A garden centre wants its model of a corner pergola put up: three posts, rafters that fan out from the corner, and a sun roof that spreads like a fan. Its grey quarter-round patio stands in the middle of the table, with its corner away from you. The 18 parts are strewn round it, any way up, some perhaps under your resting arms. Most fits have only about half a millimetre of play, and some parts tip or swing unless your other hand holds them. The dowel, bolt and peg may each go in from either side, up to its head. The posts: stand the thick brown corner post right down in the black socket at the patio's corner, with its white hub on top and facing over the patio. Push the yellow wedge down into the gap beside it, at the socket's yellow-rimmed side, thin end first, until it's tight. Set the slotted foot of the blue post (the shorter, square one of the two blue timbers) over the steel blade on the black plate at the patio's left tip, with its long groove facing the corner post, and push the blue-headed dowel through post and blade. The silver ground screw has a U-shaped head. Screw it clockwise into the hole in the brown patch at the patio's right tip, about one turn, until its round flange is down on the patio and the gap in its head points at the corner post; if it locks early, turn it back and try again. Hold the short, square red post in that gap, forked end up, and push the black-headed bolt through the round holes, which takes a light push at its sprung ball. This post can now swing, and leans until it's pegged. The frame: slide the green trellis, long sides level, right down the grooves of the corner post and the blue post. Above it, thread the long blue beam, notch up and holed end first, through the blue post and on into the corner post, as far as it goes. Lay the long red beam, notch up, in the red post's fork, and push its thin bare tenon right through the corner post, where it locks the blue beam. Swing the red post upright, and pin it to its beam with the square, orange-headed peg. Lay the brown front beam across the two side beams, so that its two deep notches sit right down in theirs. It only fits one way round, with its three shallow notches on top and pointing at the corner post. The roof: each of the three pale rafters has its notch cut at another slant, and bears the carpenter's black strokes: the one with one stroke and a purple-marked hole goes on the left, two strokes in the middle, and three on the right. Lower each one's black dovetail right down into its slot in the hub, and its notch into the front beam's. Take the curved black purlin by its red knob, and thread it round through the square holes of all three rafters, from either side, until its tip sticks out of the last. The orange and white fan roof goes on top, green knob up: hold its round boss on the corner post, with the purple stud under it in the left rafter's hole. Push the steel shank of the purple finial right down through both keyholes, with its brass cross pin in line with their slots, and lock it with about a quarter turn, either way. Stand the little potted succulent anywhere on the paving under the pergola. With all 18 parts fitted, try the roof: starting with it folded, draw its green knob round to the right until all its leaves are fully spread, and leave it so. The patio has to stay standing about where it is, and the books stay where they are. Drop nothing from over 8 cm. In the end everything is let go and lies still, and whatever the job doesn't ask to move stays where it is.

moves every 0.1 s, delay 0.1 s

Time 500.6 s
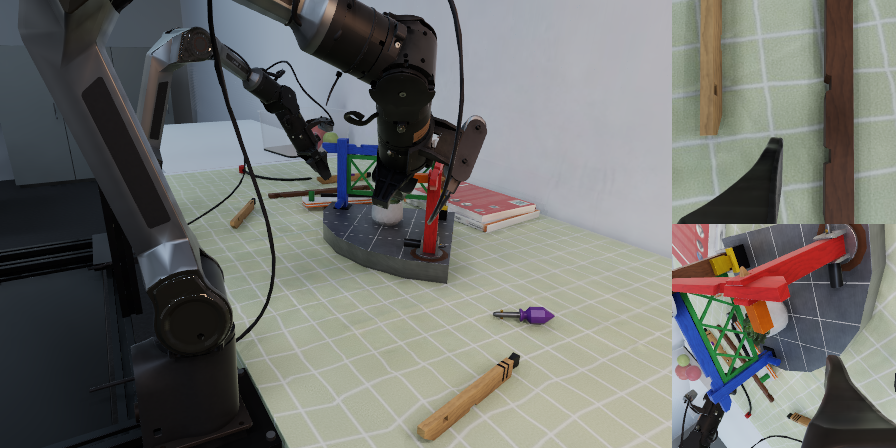C520 R524543405511569572459569441029 L494572541547587518532502405077

L500503497
L500502497
L500503497
L500503497
L500503497
L500503497
L500503497
L500502497
L499502498
hold
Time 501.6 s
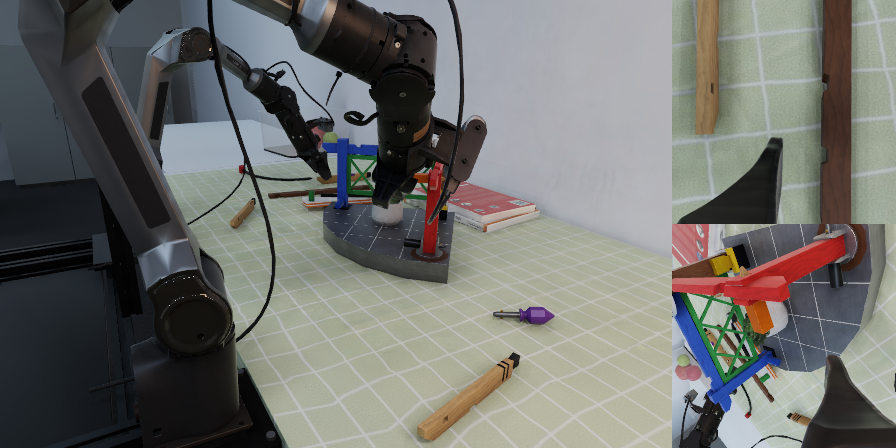C520 R524543405511569572459569441029 L494573541547587517533501405077

hold
hold
hold
L500500499499500500460
L500500500500500500460
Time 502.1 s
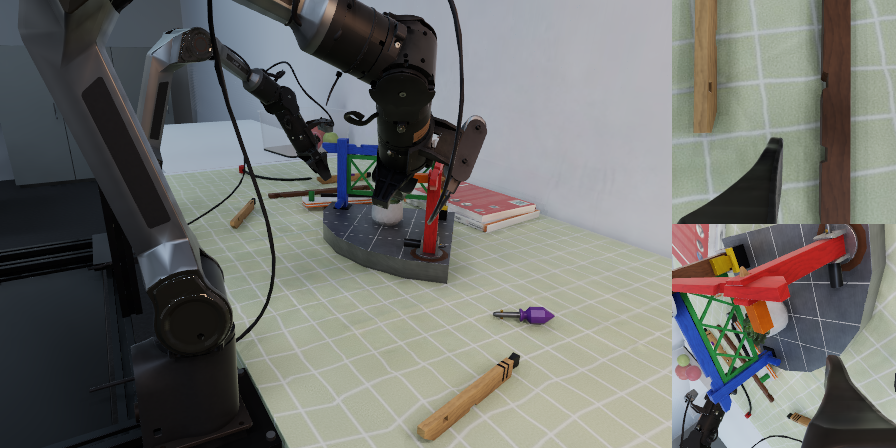C520 R524543405511569572459569441029 L494573541547587517533500405077

L505508502500500500471
L509515503500500500490
L510516504
L512511507
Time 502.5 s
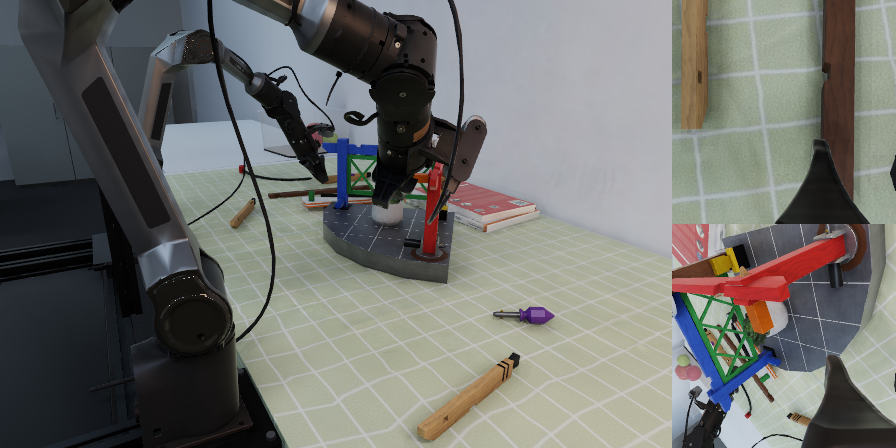C520 R524543405511569572459569441029 L494577540545588514533498406035

L513506507502500497500
L513504507503500497500
L512503506503500497500
L511500505503500498500
